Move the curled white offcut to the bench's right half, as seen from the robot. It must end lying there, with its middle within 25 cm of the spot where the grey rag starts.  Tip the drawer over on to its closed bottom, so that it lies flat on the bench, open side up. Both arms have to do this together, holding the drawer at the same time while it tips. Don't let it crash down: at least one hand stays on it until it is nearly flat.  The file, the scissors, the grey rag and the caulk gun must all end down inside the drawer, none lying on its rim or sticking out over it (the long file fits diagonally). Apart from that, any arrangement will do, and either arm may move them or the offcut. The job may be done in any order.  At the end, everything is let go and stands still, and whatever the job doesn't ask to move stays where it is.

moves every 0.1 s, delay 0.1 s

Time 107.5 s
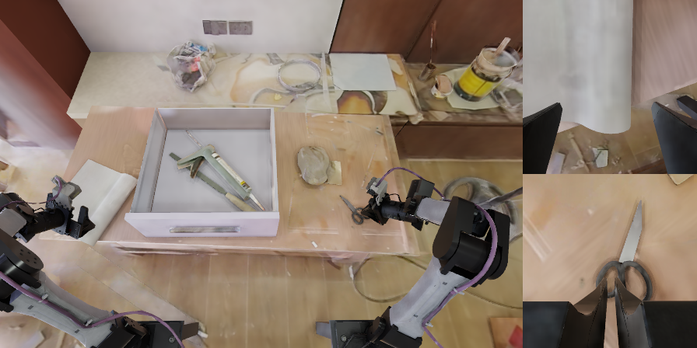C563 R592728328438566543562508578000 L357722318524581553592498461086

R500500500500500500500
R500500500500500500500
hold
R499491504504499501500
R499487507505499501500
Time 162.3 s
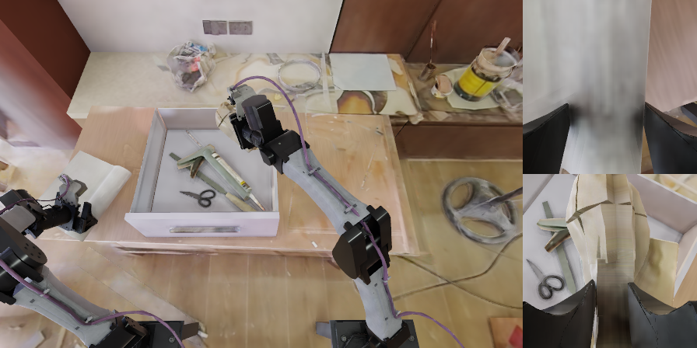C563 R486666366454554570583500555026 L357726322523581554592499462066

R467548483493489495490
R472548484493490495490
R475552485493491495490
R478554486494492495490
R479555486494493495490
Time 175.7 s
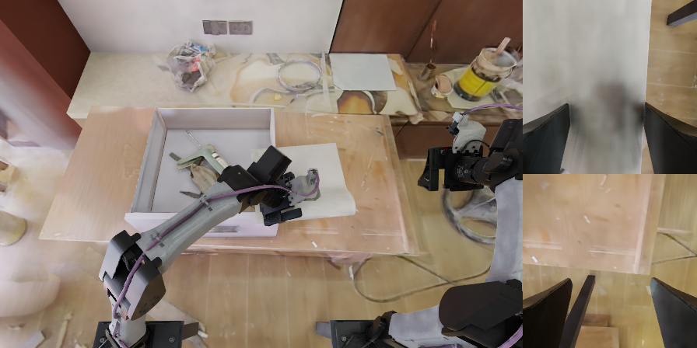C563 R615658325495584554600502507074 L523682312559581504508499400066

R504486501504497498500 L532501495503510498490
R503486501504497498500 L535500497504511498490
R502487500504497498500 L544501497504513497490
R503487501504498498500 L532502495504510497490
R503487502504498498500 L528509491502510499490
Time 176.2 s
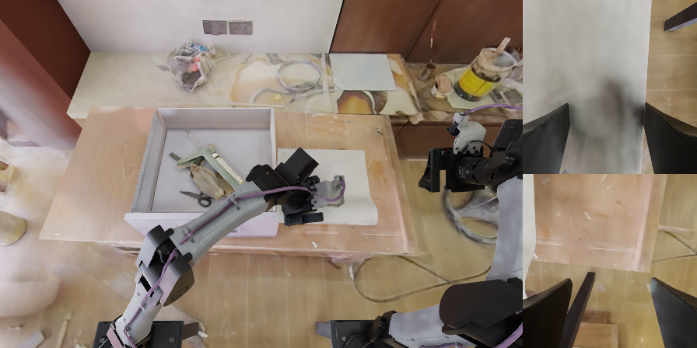C563 R615658324494585553600502508074 L537685311560580498496500400066

R503487502504499499500 L527514490501511500490
R503487502504499499500 L526514491501510500490
R503486502505499498500 L516525486499509504490
R503488501504499498500 L506530484497506506490
R501491500503499499500 L502534484496505507490
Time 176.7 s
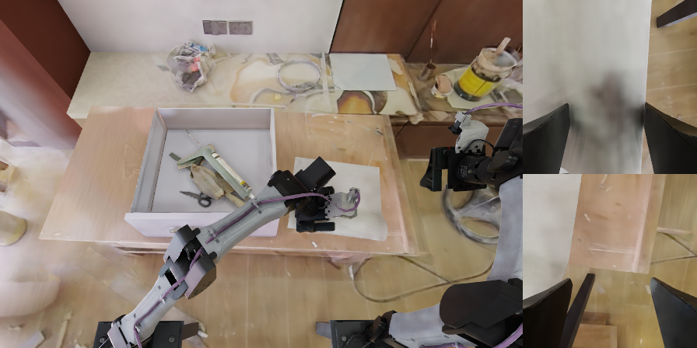C563 R615657325494584554600502509074 L544694307555583490487496401066

R501492500503499499500 L500538487496502507490
R500494500 L499542490497499506490
R499495499 L499544492498496506490
R500495499 L496535493498496506490
R500495499 L500538497499493505490
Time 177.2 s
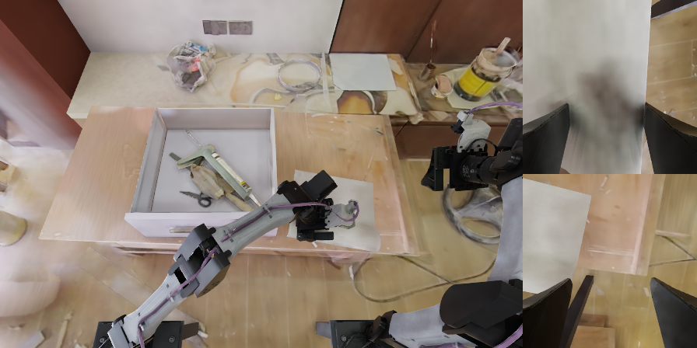C563 R615656325493583555600502510074 L544708304550585486488491401066

R500496499 L507540503501491503490
R500497500 L509546506502489503490
L503539502501491504490
L502540503501489504490
L506539507502487502490
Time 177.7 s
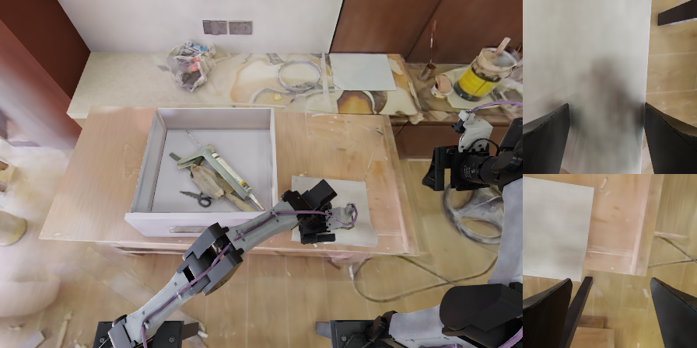C563 R615655325494583556600501510074 L549721307553585493498493400066

L508539508502486501490
L502541506501486503490
L500538505501488504490
L499532504501489503490
L499523503502492502490
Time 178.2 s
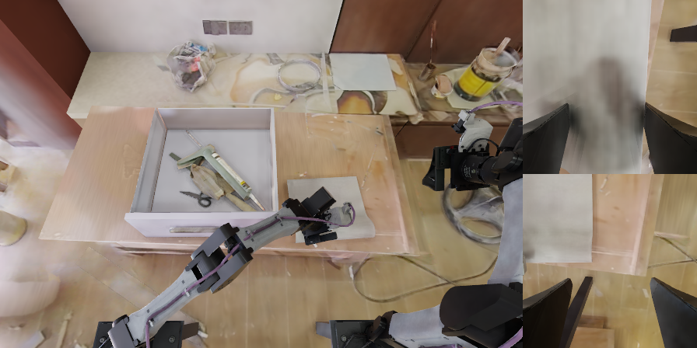C563 R615655325494583556600501510074 L552735311554584503512495401066

L500517503502493501490
L499515502502495501490
L498519500502496502490
L496521499502497503490
L495519498501497503490
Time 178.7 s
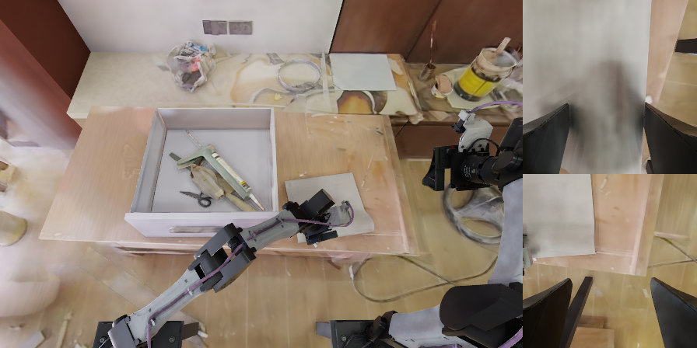C563 R615655325494583556600501510074 L554738313556582507518497402066

L498516499502498502490
L500514501503498501490
L499513500502498501490
L499510500
L499507499502499501490
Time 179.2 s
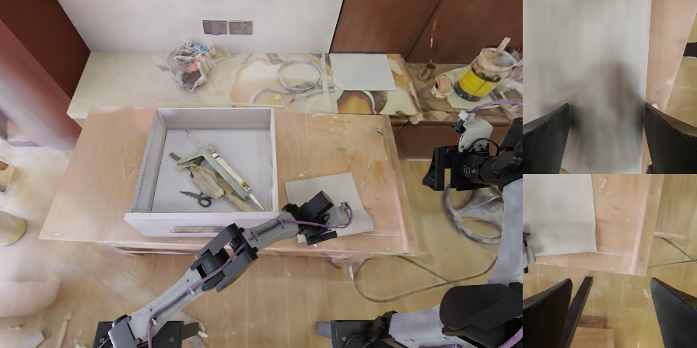C563 R615655325494583556600501510074 L555740314557582509518498402066

L499507499
L499507499
L497508498501499502490
L497508498
L497508498
L497508498
L497508498
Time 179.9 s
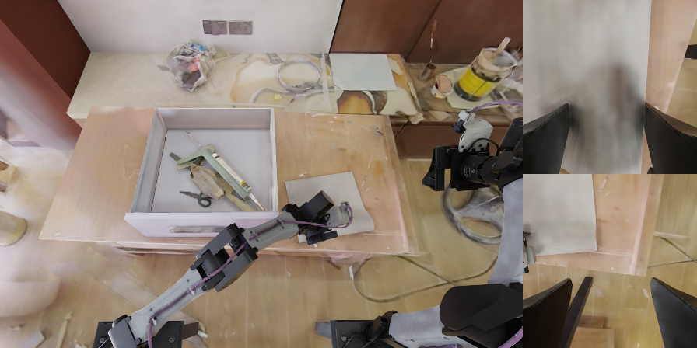C563 R615655325494582556600501510074 L555740314558581510519498402066

L497507498
L498504499
L497504499
L497503499
L497503499
L497503499
L498503499
L498503499
L498503499
L498503499
L498503499
L498503499
L498502499
L498502499500500501522
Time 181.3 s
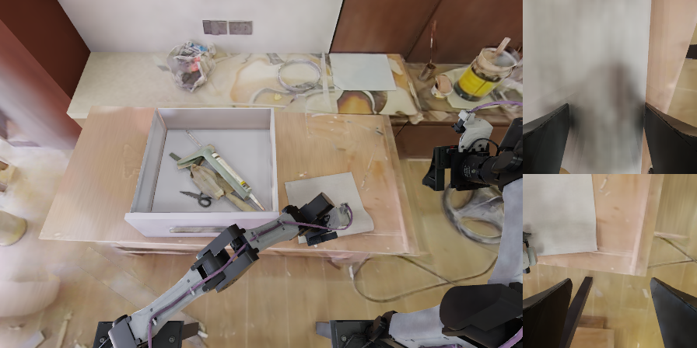C563 R615655325494582556600501510074 L555741314558581510519499402066

L498503499500500501522
L498502499500500501519
L499500502
L498500503
L498500503
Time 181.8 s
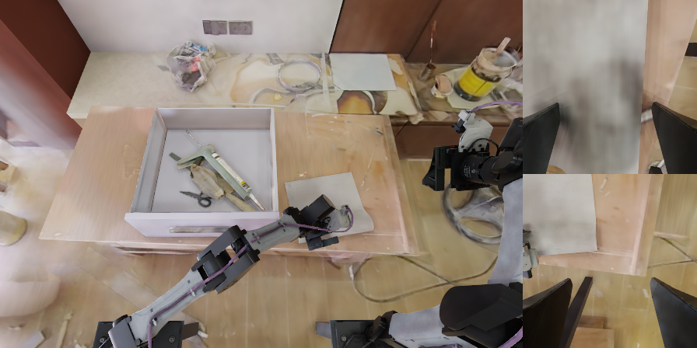C563 R615655325494582556600501510074 L555742313556582511519500402086

L499500502
L501496501
L502492502500500499500
L505480504501500497500
L508469506502500496500
L507454505502500495500
L508438506503500494500
L504424504503500494500
L510426507505500491500
L508418506506500490500
L501414502505500491500
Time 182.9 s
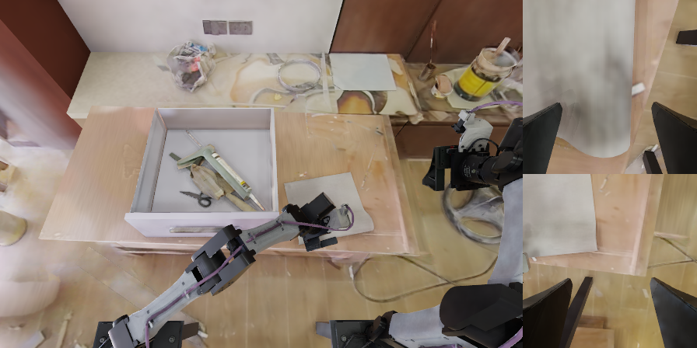C563 R615655325494582556600501510074 L551732310553584509519498402086

L502427503504500492500
L501420503505500491500
L497416500505500490500
L498428501505500491500
L500419503506500489500
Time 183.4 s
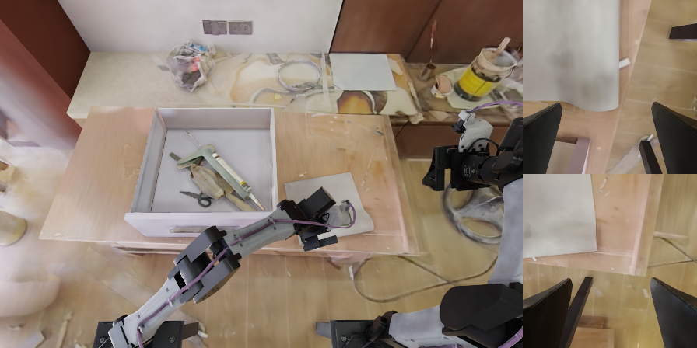C563 R615655325494582556600501510074 L546715307553584509519498402086

L496423501505500491500
L491424498504500492500
L495434500504500492500
L497447502504500493500
L498459502503500494500
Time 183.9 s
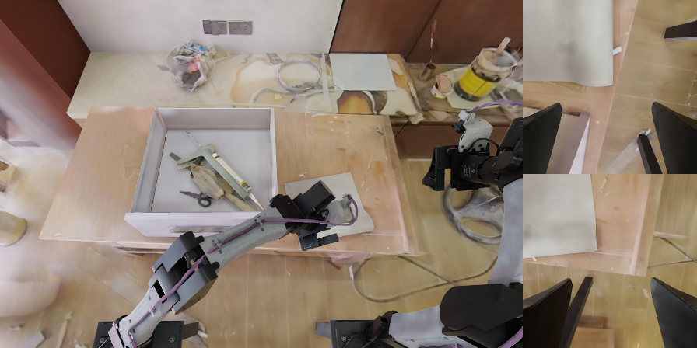C563 R615655325494582556600501510074 L542700304554584509519499402086

L497465502502500495500
L498465502502500495500
L500464503503500494500
L502462505504500493500
L504461506504500492500
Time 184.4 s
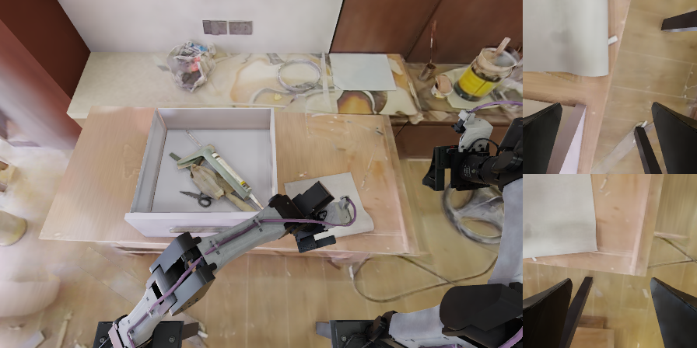C563 R615655325494582556600501510074 L540702302551586507519497402086

L505461506504500492500
L505461506504500492500
L505461507504500492500
L506461507505500492500
L506464506504500492500
